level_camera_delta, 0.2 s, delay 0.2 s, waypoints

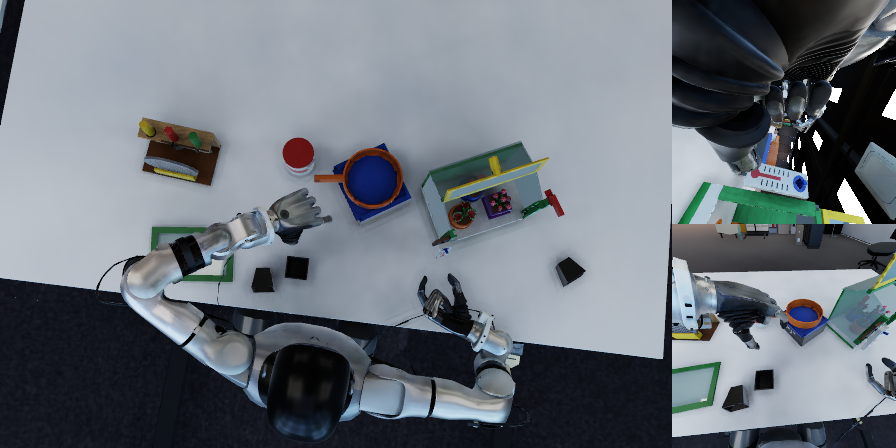R 198 1399 97, -10 -7 99, 99 -3 10, 39, tips -14 -71 135, -14 -123 132, 0 -81 80, 14 -82 76, 29 -85 72. L -51 1338 190, 17 98 -13, 86 -8 51, 61, tips -12 55 137, -14 131 133, -1 80 80, 14 84 74, 31 84 74. Camera 1461, 0 99 15, 100 0 0

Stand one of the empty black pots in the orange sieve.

R499500500500500500501t500499500i500501500 L489519469499537506505t500501500i500499500r500500500
